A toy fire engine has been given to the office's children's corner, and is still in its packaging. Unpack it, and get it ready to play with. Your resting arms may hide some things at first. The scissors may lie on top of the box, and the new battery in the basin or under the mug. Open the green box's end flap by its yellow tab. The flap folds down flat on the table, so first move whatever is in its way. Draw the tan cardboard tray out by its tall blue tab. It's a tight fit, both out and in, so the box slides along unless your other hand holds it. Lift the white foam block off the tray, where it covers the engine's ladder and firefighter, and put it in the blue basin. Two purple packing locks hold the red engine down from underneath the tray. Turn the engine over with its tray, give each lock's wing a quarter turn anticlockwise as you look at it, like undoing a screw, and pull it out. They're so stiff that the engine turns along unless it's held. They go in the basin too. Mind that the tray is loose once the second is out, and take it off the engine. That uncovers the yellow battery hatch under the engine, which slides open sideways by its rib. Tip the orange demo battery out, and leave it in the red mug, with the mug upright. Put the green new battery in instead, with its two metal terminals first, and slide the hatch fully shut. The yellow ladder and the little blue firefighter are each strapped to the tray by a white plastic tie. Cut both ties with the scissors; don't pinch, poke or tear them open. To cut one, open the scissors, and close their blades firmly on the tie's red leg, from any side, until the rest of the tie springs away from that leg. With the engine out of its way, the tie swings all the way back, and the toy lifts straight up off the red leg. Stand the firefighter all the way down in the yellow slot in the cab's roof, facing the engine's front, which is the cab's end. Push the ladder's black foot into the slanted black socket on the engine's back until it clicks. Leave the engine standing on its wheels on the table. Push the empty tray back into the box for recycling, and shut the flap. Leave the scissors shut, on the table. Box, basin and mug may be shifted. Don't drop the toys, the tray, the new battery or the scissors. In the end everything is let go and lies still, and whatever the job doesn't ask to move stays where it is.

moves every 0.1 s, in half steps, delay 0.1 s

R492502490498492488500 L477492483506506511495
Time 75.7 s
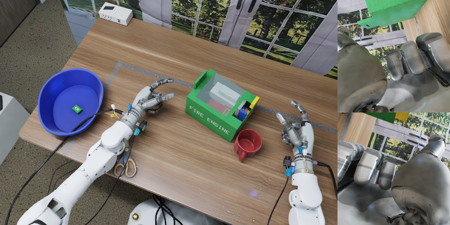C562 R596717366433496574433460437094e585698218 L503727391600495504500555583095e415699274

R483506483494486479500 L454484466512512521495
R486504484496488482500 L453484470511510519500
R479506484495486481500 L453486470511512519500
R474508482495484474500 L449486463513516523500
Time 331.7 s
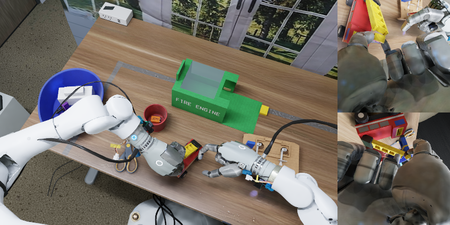C562 R527720321433573487521503402038e604681216 L506723327554569548572492431016e394662297

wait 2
L499502496502500495490
L495506493505500490490
L494516494504500492490
L497520497
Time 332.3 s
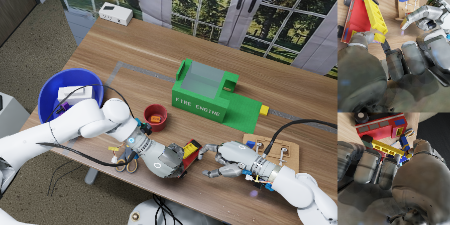C562 R527720321433573487521503402038e604681216 L505725325557566549571490431016e392661295

L500518500
L499518503
L501518502
L501514502e499494504
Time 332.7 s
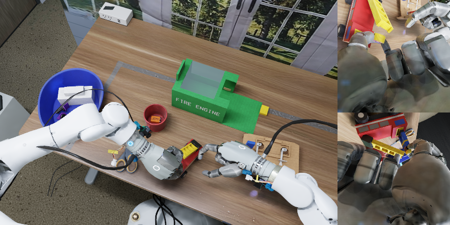C562 R527720321433573487521503402038e604681216 L505728325557566549571490430016e392662294

L501512502e499492504
L495516504
L495512504
L497508503
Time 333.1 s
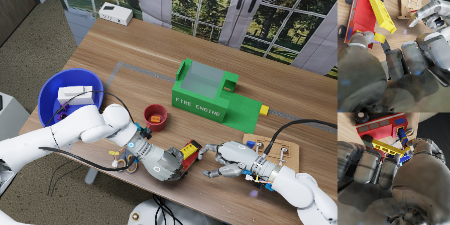C562 R527720321433573487521503402038e604681216 L505729325558565549571490430016e392661295

L499504504
L499504504
L499502504
L499502504
L499502504
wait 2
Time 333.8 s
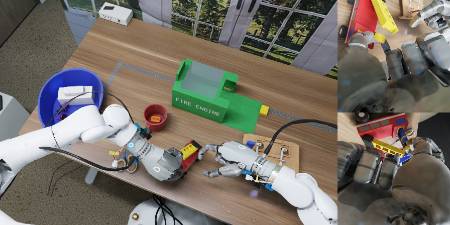C562 R527720321433573487521503402038e605680216 L505730325557566549571490431016e392662295

hold
R519496512499506485500 L500504500
R536492523498510471500 L500510500
R544486529500510464495 L500512500
R542484529502510465495 L499512498
R542486529502510465500 L499508498500500500524
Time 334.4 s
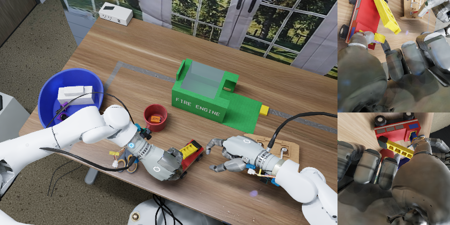C562 R536720326451587491513498401036e608675216 L505732326557565550571490431016e392662295

R542488528500510464500 L501504497500500500524
R540488528498510465495 L499504498500500500517
R540490528498512465495 L490512501
R539494531500512464500 L475494490e482470496
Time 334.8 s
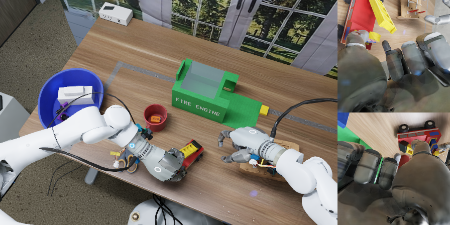C562 R546718333475597494503494400030e609671220 L507730325559564549570489430033e391661294

R535496528500510466500 L461472480e467448486
R535500526499510467500 L467460484491488503500
R537504525497510467500 L485454495480476499500
R533510522497510467500 L489462510477472500500
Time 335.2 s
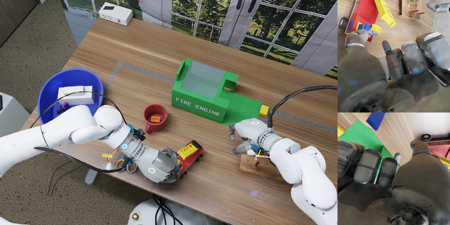C562 R554718339499600494493494400030e608670228 L501724323553569549577484439033e387654292

R533514520496510465500 L488464521479470501500
R529522515496510465500 L493464539479468501500
R529526515496510465500 L492466550479468501500e504508501
R528536507496510465500 L498466558478468499500e511520507
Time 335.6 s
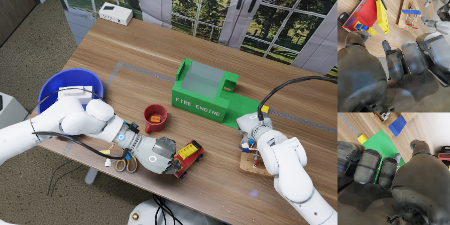C562 R562721343524597492484496401030e605671237 L500717328542578547589476460033e387652292

R527542503496510465500 L503466563478468497500
R514532497495506481500e490494527 L503470569480468499500
R501518496496502495500e503484514 L504470571483468500500
R506502500 L504478545489480500500
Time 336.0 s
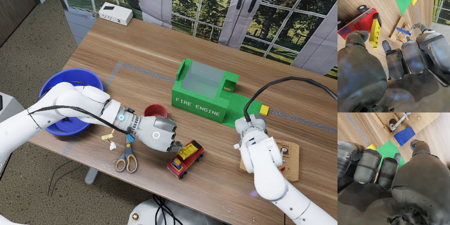C562 R565726344538592489479497402030e603671242 L501711340532584543595471486033e390656295

R504502499 L503482539491486499500e517518511
R504504499 L505484537489484500500e519520512
R504502499 L504482541490482497500
Re508482506 L501490527495490498500
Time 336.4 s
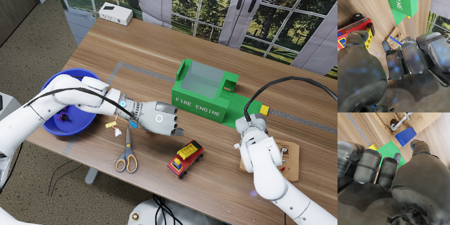C562 R565726344538592489479498402030e603670243 L501709347528587540595470499033e392658297

R504502499e510480505 L502492523496492499507
L503492520494492500507
L502492518496494499500
R501502497 L502492516496494499500
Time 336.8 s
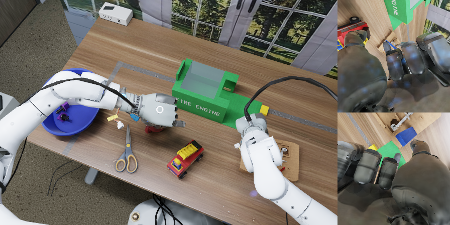C562 R565726344538592489479497402030e604668244 L502707352526588539595470505039e394659298

L503494514496494499500
Re508484504 L503494514497494499500
Re508480506 L503494514497494499500
L502494512
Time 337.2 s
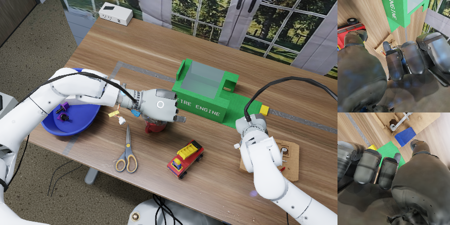C562 R565726344538592489478497402030e605667244 L502707354525589537595470510039e395659299

L502496506
hold
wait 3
R510522499 L504492524494490500505
R520544497503500501500 L506488547487482500505
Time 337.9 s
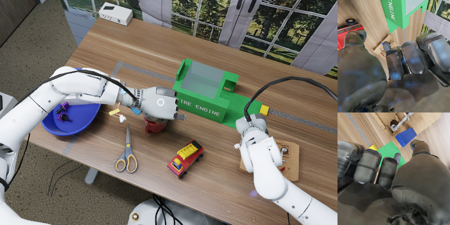C562 R565726344538592490479499402030e605666244 L502706356524590536594470513042e396659301

R526558489 L505486562487476498507
R522558486 L506486564487476498506
R512534492498500501471 L505488562487478498508
R505516496498500501471 L505488562487478498506
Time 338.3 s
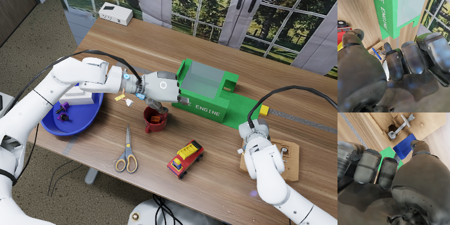C562 R569736343538592491479499402008e606667239 L504704368519593530591471531051e401660304

R491502480498484501494 L505490562487476498508
R479498459498470501494 L505492562485476499506
R473498448499466498494 L507496561485476499508
R468498448500464500494 L506496564487474498506
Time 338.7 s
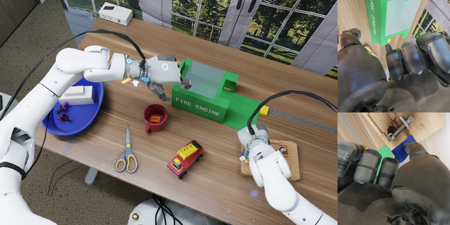C562 R567735337539592496495498400008e610664233 L505702380516596523583475549060e406660308

R469498449500462500494 L505496562486474497508
R475498449500462500494 L505498560484474497506
R478500451500462500494 L505502560484474497509
R482500451500462500494 L507504561484474497507
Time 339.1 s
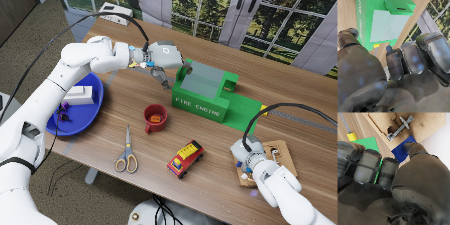C562 R561735326538592507522498402008e615658224 L506702392514598515572480566070e412660312

R484498457500462500494 L505510560482472498510
R488498460499462498494 L505512560482470496507
R493498462499462498495 L503518556482468496507
R496498465500462500495 L504524554480468497506
